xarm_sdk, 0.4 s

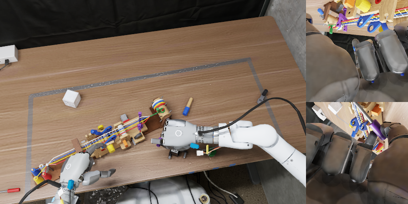R 382 -7 163, 34 35 -87, -44 -76 -48, 11, tips -57 -154 229, -55 -171 229, -30 -145 134, -9 -147 131, 10 -153 122. L 358 184 151, 19 -64 -74, 97 22 7, 78, tips -72 124 225, -72 218 225, -30 153 127, -9 155 123, 10 161 115. Camera 47 80 1131, 46 -9 -88, -19 -98 0
right.set_servo_cartesian([381.6, -6.8, 162.8, -151.1, -5.8, -33.6])
right.set_gripper_position(95)
right.move_thumb(-57.1, -153.5, 228.5)
right.move_index(-55.0, -171.1, 229.3)
right.move_middle(-30.0, -144.6, 134.2)
right.move_ring(-8.9, -146.8, 130.5)
right.move_little(10.0, -153.5, 122.4)
left.set_servo_cartesian([357.9, 184.1, 151.5, 174.9, 41.7, 99.0])
left.set_gripper_position(700)
left.move_thumb(-71.9, 123.9, 224.8)
left.move_index(-72.4, 217.6, 225.2)
left.move_middle(-29.8, 152.9, 127.1)
left.move_ring(-9.1, 154.9, 123.3)
left.move_little(10.4, 160.5, 115.1)

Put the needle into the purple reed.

right.set_servo_cartesian([379.4, 47.6, 141.7, -151.5, -8.0, -21.7])
right.set_gripper_position(0)
right.move_thumb(-57.2, -153.5, 228.5)
right.move_middle(-29.9, -144.5, 134.2)
right.move_ring(-9.0, -146.8, 130.5)
left.set_servo_cartesian([358.1, 184.3, 151.6, 174.8, 41.8, 99.0])
left.set_gripper_position(717)
left.move_thumb(-71.9, 124.2, 224.8)
left.move_index(-72.4, 217.5, 225.3)
left.move_ring(-9.0, 154.7, 123.5)
